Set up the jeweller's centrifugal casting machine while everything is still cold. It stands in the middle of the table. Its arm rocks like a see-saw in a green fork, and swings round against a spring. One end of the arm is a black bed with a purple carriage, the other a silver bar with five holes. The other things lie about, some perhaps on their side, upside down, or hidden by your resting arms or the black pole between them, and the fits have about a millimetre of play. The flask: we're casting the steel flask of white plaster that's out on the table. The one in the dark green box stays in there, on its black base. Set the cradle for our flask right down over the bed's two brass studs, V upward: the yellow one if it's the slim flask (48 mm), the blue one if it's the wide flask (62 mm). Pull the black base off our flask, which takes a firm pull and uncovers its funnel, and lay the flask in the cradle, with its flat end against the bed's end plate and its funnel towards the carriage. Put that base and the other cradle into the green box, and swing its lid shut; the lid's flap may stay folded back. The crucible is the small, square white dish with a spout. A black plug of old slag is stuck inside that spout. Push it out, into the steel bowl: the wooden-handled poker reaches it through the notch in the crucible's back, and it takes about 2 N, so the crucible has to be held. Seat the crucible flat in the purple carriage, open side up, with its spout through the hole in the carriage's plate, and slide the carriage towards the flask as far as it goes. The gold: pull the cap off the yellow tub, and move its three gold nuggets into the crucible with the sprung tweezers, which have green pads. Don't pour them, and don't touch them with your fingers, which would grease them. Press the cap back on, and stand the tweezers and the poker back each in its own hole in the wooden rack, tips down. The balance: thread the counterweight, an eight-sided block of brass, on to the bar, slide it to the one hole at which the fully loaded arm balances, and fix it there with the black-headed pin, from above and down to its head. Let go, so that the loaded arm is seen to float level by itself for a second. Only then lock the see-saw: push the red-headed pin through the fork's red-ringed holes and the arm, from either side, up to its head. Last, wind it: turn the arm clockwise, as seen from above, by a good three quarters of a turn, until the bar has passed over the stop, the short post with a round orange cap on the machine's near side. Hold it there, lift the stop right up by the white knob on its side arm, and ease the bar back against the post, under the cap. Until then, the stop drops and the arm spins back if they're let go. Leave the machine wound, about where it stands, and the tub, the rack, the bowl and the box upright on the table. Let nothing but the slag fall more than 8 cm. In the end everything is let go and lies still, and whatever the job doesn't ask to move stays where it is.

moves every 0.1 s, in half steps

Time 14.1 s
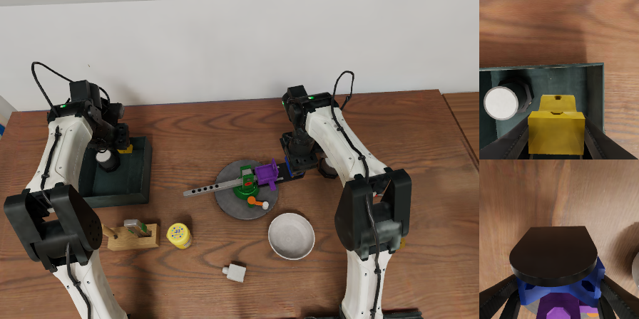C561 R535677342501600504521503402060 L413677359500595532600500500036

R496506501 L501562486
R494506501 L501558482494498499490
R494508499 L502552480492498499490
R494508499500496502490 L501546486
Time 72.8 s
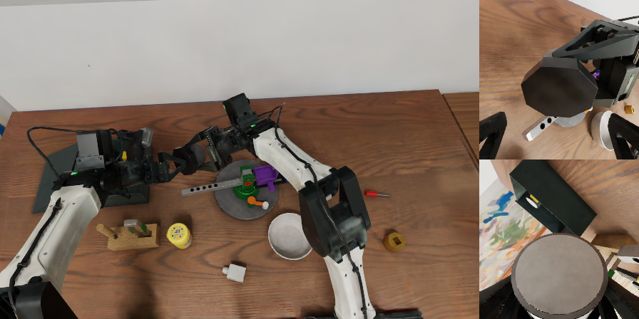C561 R466663340412548496536560429062 L458658332565559547575438475090

R502510500
R502510500 L510508510502502498500
R502510500 L519514520503504496500
R502510500 L522520522501504496500
R502510500 L521526518495504495500
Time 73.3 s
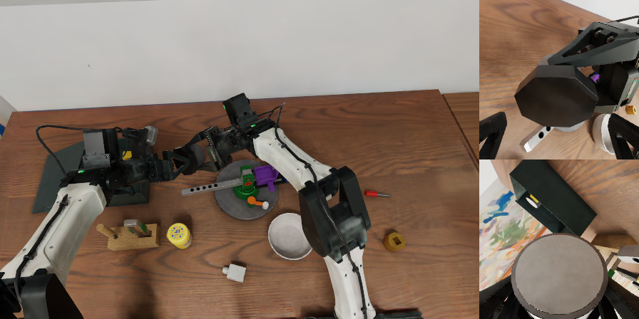C561 R466663340412548496536560429062 L460660334566558547574439472090

R502510500 L514514513497502495500
R502510500 L512508512
R502510500 L512504514
R502510500 L514508515
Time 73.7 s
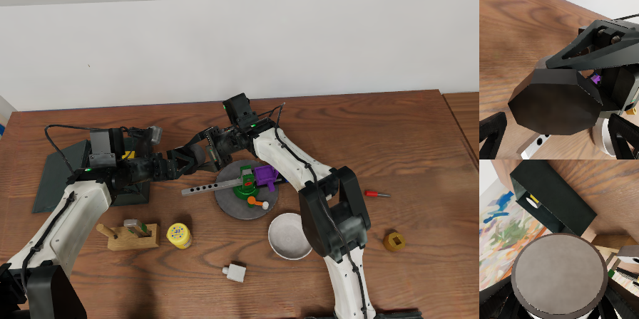C561 R466663340412548497536560429062 L462661335567558546573438471090

R502508500 L514514513
R500508500 L512514514
R500508500 L510512512
R500508500 L504512509
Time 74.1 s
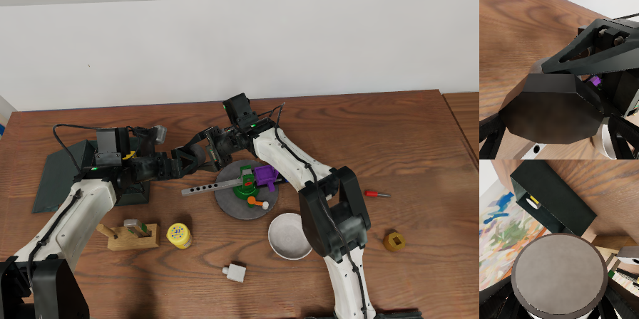C561 R466664340413549497536560429062 L464663336568557546573438471090

R500508498 L500508508
R500506498 L499506506
R500506498 L499506506
R500506498 L499506506
R500506498 L499506506
